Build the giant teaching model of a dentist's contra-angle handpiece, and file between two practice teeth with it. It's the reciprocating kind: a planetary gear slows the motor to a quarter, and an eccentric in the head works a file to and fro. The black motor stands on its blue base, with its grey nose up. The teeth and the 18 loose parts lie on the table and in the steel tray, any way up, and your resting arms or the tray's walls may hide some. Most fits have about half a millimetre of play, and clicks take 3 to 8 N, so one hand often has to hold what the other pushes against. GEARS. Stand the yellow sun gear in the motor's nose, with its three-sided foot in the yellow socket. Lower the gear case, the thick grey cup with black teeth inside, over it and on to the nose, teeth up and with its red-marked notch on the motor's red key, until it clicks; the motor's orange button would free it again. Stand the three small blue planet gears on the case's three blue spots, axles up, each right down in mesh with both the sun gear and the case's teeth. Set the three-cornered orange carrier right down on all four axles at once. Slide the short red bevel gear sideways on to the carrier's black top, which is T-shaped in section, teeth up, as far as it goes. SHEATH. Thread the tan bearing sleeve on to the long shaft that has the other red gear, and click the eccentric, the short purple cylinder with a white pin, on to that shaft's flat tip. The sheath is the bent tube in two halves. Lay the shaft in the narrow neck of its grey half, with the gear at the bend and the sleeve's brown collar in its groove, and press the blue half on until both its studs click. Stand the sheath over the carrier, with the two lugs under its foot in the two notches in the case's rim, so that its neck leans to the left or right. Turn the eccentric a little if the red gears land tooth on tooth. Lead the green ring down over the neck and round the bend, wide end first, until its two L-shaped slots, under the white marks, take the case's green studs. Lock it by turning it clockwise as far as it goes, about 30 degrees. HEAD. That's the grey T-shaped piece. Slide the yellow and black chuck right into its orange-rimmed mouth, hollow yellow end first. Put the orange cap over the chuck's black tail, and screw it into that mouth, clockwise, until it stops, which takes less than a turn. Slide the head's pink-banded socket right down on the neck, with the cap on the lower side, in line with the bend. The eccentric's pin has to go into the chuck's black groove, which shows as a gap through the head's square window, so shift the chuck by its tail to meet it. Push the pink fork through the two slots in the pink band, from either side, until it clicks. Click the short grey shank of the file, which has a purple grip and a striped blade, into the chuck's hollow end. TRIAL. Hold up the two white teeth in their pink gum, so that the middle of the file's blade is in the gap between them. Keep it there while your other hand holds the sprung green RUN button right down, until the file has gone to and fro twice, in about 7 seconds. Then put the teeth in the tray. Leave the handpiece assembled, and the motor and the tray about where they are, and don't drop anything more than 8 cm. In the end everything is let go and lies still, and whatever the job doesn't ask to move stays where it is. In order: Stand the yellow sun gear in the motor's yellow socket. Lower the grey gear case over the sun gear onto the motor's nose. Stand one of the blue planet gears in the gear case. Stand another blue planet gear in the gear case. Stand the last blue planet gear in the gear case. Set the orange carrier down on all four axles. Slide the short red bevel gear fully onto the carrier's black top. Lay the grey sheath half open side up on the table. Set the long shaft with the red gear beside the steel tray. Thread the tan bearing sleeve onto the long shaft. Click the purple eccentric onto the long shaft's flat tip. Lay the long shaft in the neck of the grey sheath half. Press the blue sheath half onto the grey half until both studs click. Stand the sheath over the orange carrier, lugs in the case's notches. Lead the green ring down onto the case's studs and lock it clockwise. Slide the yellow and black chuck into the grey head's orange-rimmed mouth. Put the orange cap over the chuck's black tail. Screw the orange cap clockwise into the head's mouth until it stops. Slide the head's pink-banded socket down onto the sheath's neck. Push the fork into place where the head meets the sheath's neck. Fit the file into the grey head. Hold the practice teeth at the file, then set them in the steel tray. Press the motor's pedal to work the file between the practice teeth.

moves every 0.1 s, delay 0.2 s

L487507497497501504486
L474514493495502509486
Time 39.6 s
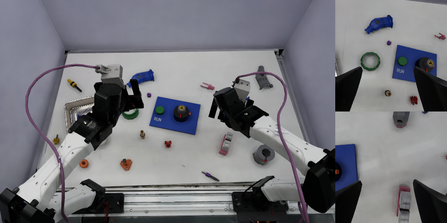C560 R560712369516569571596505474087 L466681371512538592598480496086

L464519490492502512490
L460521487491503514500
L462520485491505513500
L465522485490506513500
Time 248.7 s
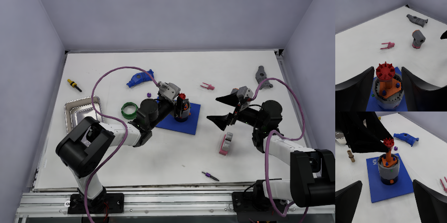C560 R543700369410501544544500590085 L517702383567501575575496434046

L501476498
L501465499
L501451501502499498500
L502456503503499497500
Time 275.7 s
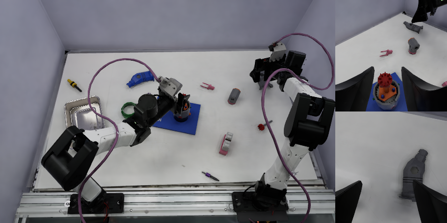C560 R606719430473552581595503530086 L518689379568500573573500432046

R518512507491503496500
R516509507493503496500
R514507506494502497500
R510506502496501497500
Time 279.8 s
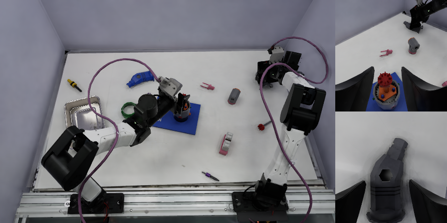C560 R618740438484565574598499522073 L518689379568500573573500432046

R497505498
R498503499
hold
hold
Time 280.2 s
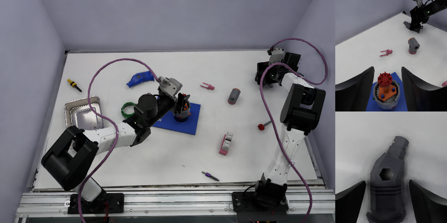C560 R618741438484565574598500522073 L518689379568500573573500432046

hold
R499501499
hold
hold
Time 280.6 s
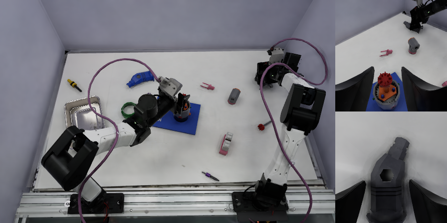C560 R618741438483565574597500523073 L518689379568500573573500432046

hold
R500501499500500500460
R500501499500500500460
R500501499500500500460
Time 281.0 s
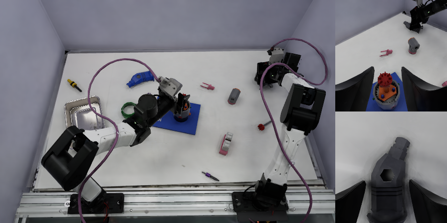C560 R618741438482565574597501523067 L518690379568500573573500432046

R500500499500500500460
R500500499500500500460
R500500499500500500460
hold
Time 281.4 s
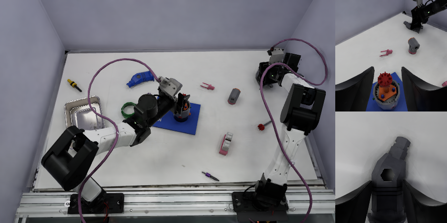C560 R618741438482564574597501523051 L518690379568500573573500432046

hold
hold
hold
R500490498 L497495490507501504525
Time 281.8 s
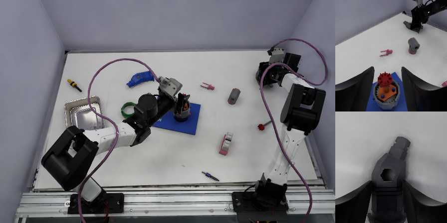C560 R618741438482564575597501523051 L518690379568500573573500432046

R500480498 L493491481513502508525
R497465497498501502490 L490487476518502510518
R495451495497501505490 L491476474521503510500
R494441495498502506490 L494471477521503508500
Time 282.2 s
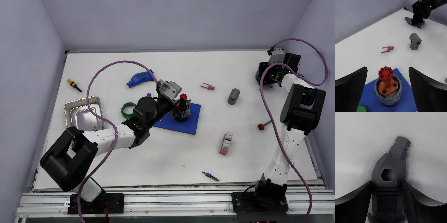C560 R618741438482564574597501523051 L516692377568502573573505432070

R487432494499502508490 L493475479520502508500
R481424494501502510490 L493480480519502508500
R484430499504501507490 L496485485515501507500
R480430498504500508490 L496484486515501507500
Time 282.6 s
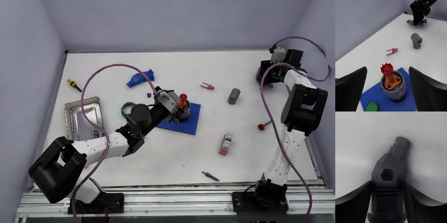C560 R616737434479570569598509520051 L513687370571495571570522432070

R484441500505500506490 L498485489512501505500
R477441495503500508490 L495486485513501505500
R470437492503500510490 L494484483515501506500
R464431489502499512490 L493483479517501507500
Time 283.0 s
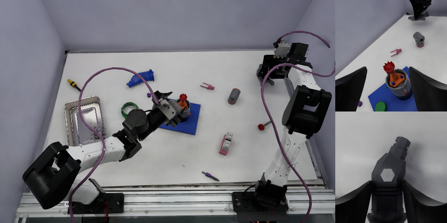C560 R613728431476570567597518516051 L511685367572493569567534434070

R468435494504498509490 L495483485514501505500
R475444499506498505490 L497486490511500503500
R472448495505498506490 L497488490511500504500
R466448489502499509490 L495490485513500506500
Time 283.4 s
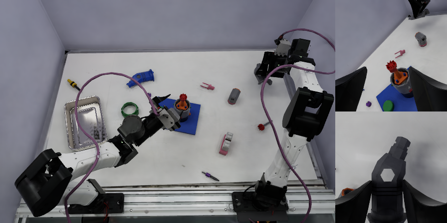C560 R607720427470570565595527514051 L510683362573489567564544437070

R458443483501498511490 L493486480515501507500
R463447486502498509490 L494484484513500505500
R461448484501497510490 L495485487513500505500
R460453481500497511490 L496491487512500506500
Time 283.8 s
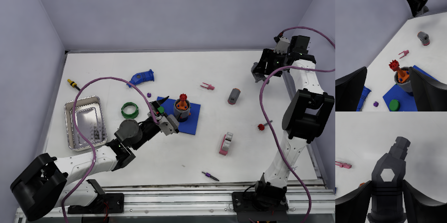C560 R600713424466570563593535512051 L508681359575486565561553441070

R455455476497497513490 L495495486512500507500
R462458481499497510490 L496493488510500505500
R459457479499497510490 L496490489510500504500
R458459477498497511490 L497491490509500504500
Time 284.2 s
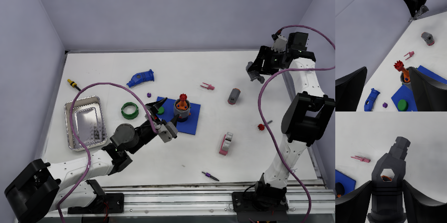C560 R592707419459569560589544510051 L506679355576484563558562447070

R454459473496497513490 L497493488509500504500
R461463477498497510490 L498494490507500504500
R460462476497496511490 L498495491507500504500
R459463474496496511490 L498496492507500504500
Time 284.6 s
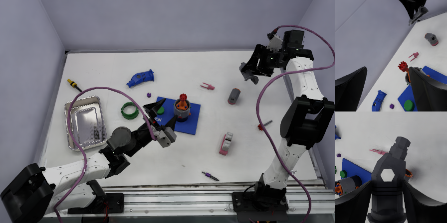C560 R582701414453568555585552508051 L505677353576481562556567452070

R454463470495496512490 L498498491506500504500
R461465475497496510490 L499498492505500504500
R460464473497496510490 L499497493505500503500
R460464473496496511490 L499498494505500503500
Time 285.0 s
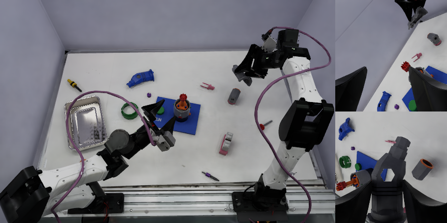C560 R573697408446568550580560505051 L504675351577479561555571455070

R455465469493495512490 L499500493504500504500
R461468473495495510490 L500499494504500503500
R460468471494495510490 L501498494503500502500
R460467470494495511490 L501501497
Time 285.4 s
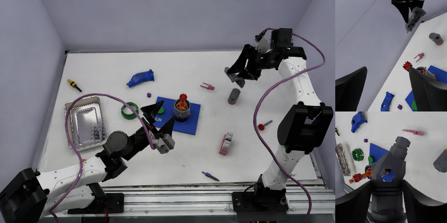C560 R563693402440567544575566502051 L503675350577478560554573458070

R456465467493494512490 L501502497
R462467471495495510490 L501501498
R461468470494494510490 L501501498
R461470469492494510490 L501501498
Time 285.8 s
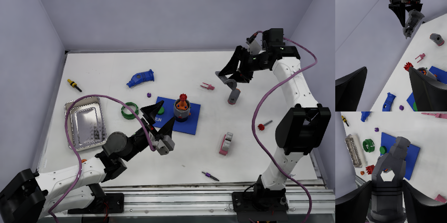C560 R553689396433565536569572498051 L503674349577478560553574459070

R456469465490493511490
R463470470493494509490
R463468469493494509490
R463467469492494510490 L500502500
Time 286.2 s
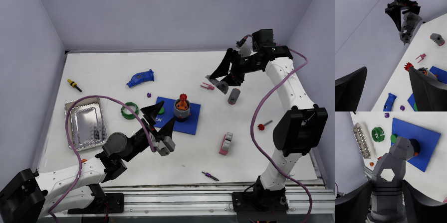C560 R543687389428564526565576493051 L504674348577477560553575460070

R458466466490493511490
R464467470493493509490
R463467470492493509490
R463468470490494509490
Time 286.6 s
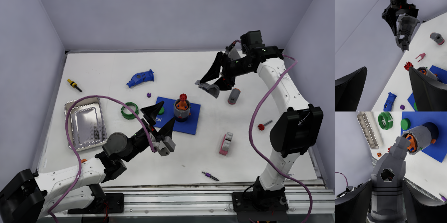C560 R534686382423563515561578486051 L503674348577478560552575460070

R459470468488493510490
R457474466485492510490
R460477469485493509490
R466480474486494508490
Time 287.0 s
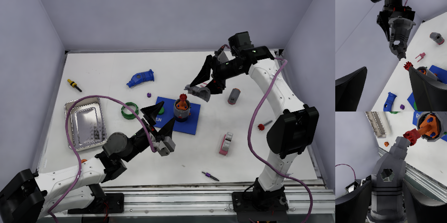C560 R524682375420560505558579481051 L504675348577478560552575460070

R471484479486495506490
R476486482488496506490
R479486484489496505490
R483486486492496505490
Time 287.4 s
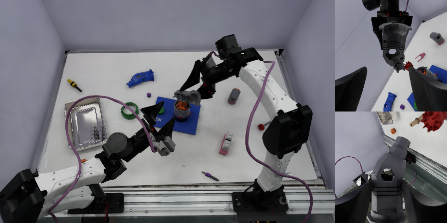C560 R515681368418556493556578472051 L504674348577478560552575460070

R485488487493497505490
R486489488493497505490
R487490488493497505490
R488491489494497504490
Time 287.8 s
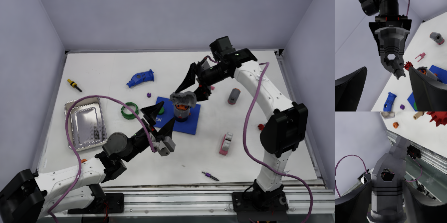C560 R511681366417555489555577466051 L503674348577478560552575460070

R489495490493497504490
R489498491493497504490
R490498491494497504490
R491496492496497504490
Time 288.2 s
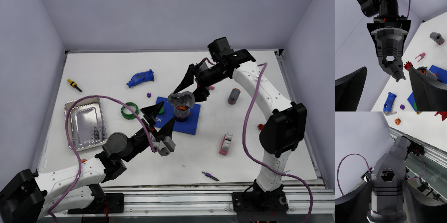C560 R510680365416553486554575462051 L503674348577478560552575460070

R492493492498497504490
R493491493499497504490
R493491493499497504490
R493490492499497504490
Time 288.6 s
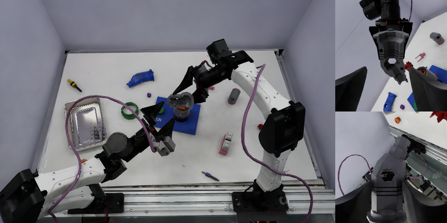C560 R509682365416553485554574460051 L503674348577478560552575460070

R494491493499497504490
R496493495500498503490
R498494499
R500496500
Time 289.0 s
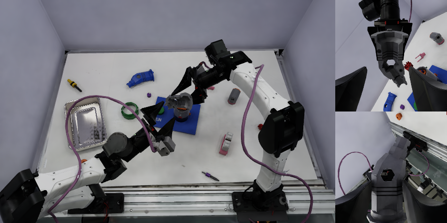C560 R508681363415550482553575460051 L503674348577478560552575460070

R500497501
R500497501
R500498501
R500498501
R500498501
R500498501
R501498501
R501498501
hold
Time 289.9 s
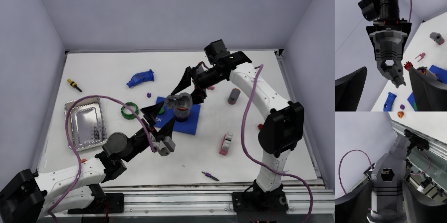C560 R508680363415549482552575460051 L503674348577478560552575460070

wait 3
L507498505
L513496509501499501500
L514495510
L515487511
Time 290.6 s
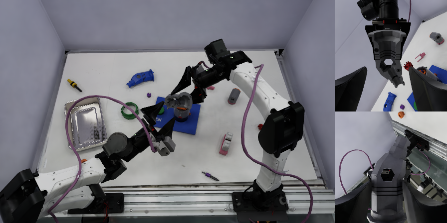C560 R507680363415549482552576460051 L504675349577479560552575459070

L513477510504499496500
L512475509504499496500
L511478509504499496500
L509480509504499497500
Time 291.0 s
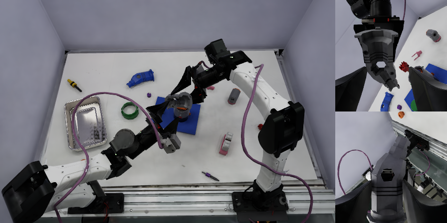C560 R507680363415549482552576460051 L508678351578483560549576457070

L509480509504499497500
L508481509504499497500
L508480509504499497500
L508480509504499497500
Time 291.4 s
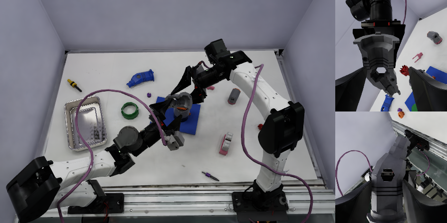C560 R507680363415549482552576460051 L510677353578483560549576458070

L506481507504499497500
L504482506504499497500
R499501498 L503482505504499497500
R499500498 L503482505504499497500
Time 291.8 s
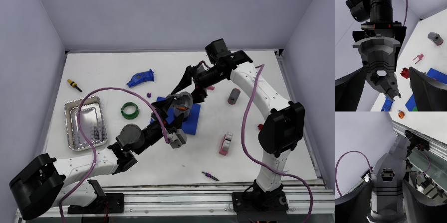C560 R508680363415549482552575460051 L512676354578483560550576458070

R499501498 L503482505504499497500
R499501498 L503482505504499497500
R498501498 L502483504504499497500
R498501497 L501485503503499497500
R497501495 L500489501503499498500
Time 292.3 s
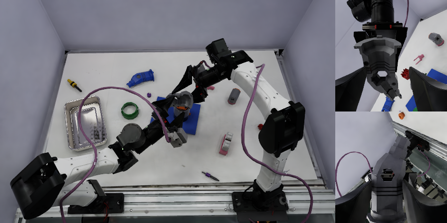C560 R508679364415549483551575459051 L512675355577482561550576458070

R499501498
R502501501 L499508500
R503501502 L500509499498500503500
R503501502 L500509499498500502500
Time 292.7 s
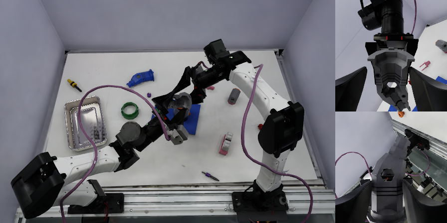C560 R507679362415549481552575460051 L512670356576476560554575462070

R502501502 L500509499498500502500
R502501502 L500509499498500502500
R502501501 L500509499498500502500
R502501501 L500509499
L500509499
L500507499
L500504499
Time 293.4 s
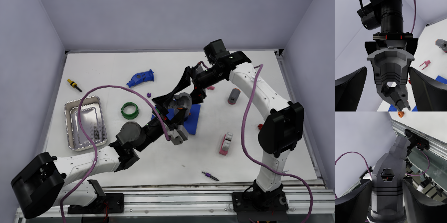C560 R507680362415549481552575460051 L512670356576477560553576462070

hold
hold
hold
L500499500500501500460
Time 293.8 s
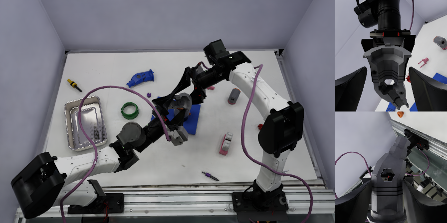C560 R507680362415549481553575460051 L512672356576479561552576461070

L500498500500501500460
L500498500500501500460
L499499500500500500460
L499498500500500500460
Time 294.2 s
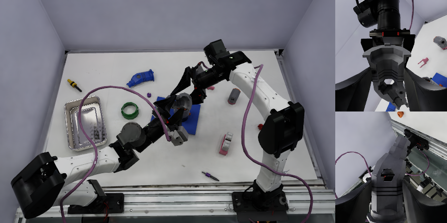C560 R507680362415549481553575460051 L512672356576479561552576461051

L499499500500500500460
L499499500
L499499501
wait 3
R500500501500500500521
R500500501500500500521
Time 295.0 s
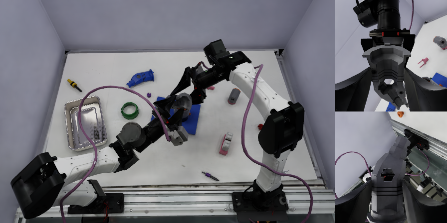C560 R507680362415549481553575460051 L512672356577479561552576461051

R500499501500500500520
L501496499
R507495501 L500493499502500497490
R514491503 L500492500502500497490
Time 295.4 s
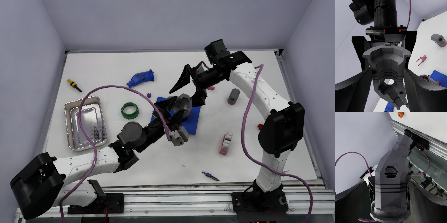C560 R508680362415549482552575460070 L512674356577482561550576459051

R514490503 L499492501502500497490
R515490503 L499493500502500497490
R512493499 L500494500502500497490
R511494499497498500500 L500496500
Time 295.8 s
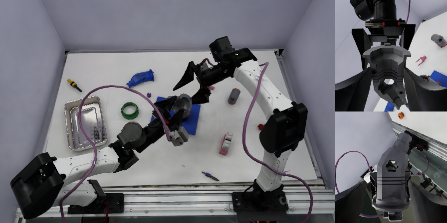C560 R511677364415550484552576461070 L512673355577481561551576460051

R509495499497498501500
R508497500496498501500 L501502501
R507499500496498501500 L501504501
R505499500496498501500 L501505501
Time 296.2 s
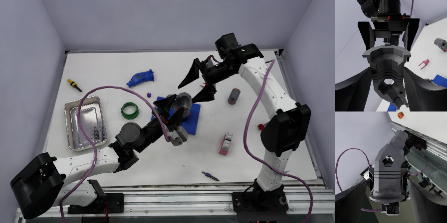C560 R515674364415551485552576462070 L512671355576477560553575461051

R505500501495498501500 L501504500
R503502502495498501500 L500503500
R501503502495498501500 L500503500
R498505502495499501500 L499502501
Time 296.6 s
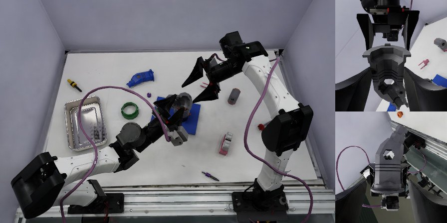C560 R518672364415551485553577463070 L512671355577477560553576461051

R497506501494499501500 L500502500
R497506502495499501500 L500502500
R497506502495499501500 L500502500
R497506502495499501500 L499502501
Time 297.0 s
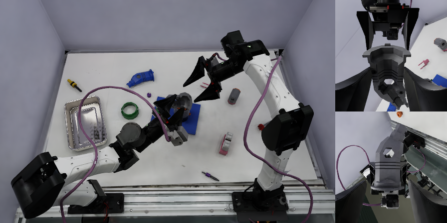C560 R519672364415551485553576463070 L512671355577477560553576461051

R497503501497499501500 L500502501
R498500500 L500502500
R499497499 L500502500
R500497500 L500502500
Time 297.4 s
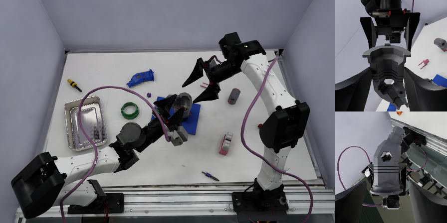C560 R518674365415550482553575459070 L512671355577477560553576461051

hold
hold
hold
hold
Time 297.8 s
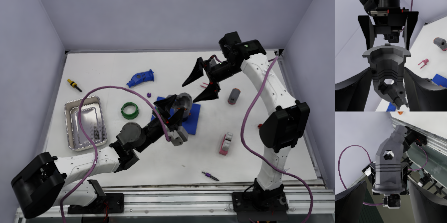C560 R518673365415549482552575460070 L512672356577478560552576461051

hold
L505507489495504505490
L510514479490508509490
L511522474485511513490
L513524472482512514490
L513527476480511516490
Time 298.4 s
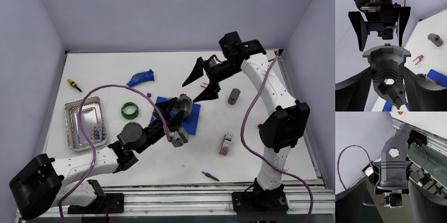C560 R518673365415549482552575460070 L513675353579486560547576455051

L514527479480510517490
L513526479479509517490
L511526480479509517490
L510526480479508517490
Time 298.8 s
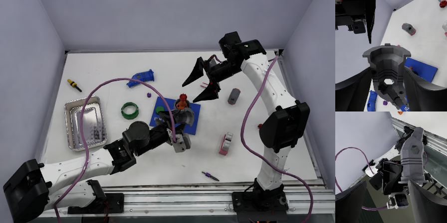C560 R518673365415549482552575460070 L515685348584510553531572437051

L510528481478507517490
L509531481477506518490
L508530481477506518490
L507528482478505518490
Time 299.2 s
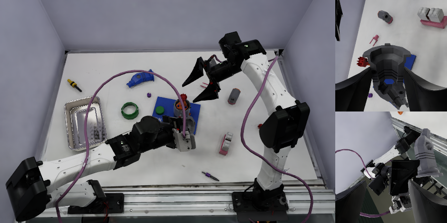C560 R518673365415549482552575460070 L517694344583534545517561423051

L507528482478504518490
L506528483478503517490
L504529483477502517490
L503529484478501517490
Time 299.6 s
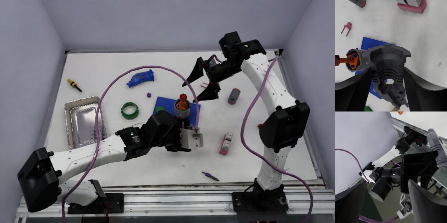C560 R518673365415549482552575460070 L519704341575557534506545411051

L503529484478500516490
L502526486480500515490
L502524487482499513490
L501519489485499511490
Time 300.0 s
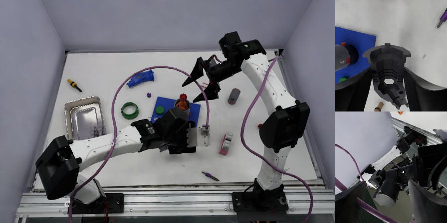C560 R518673365415549482552575460070 L519715339562575521501526403051

L501516491487499509490
L502513492489500507490
L502511494490500505490
L503511495492500503490
